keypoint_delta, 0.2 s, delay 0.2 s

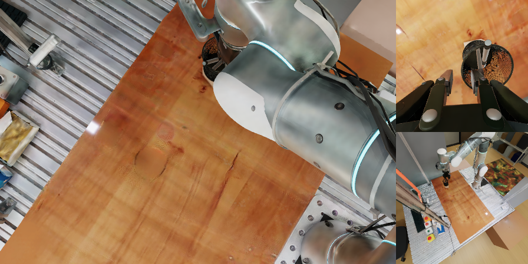R 73 877 314, -1 100 2, -45 -2 89, 26. Camera 1069, 0 98 18, 100 0 0

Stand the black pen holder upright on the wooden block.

R501432500499500499499500499
